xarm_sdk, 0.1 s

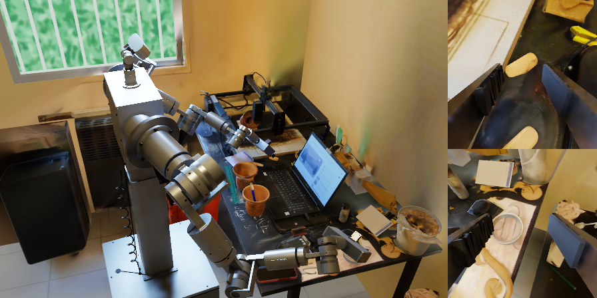R 647 -652 144, 76 20 -62, 25 -97 0, 60. L 685 169 51, 63 13 -77, 20 -98 1, 42. Camera -259 -1455 1356, 31 77 -56, 93 -37 0
right.set_servo_cartesian([647.3, -652.2, 144.1, -179.9, -52.0, 14.6])
right.set_gripper_position(528)
left.set_servo_cartesian([685.0, 168.5, 51.2, 179.5, -39.9, 12.1])
left.set_gripper_position(370)

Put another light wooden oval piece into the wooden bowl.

right.set_servo_cartesian([647.4, -652.2, 144.2, -179.9, -52.1, 14.6])
right.set_gripper_position(530)
left.set_servo_cartesian([685.9, 169.5, 48.9, 179.6, -40.0, 12.1])
left.set_gripper_position(375)
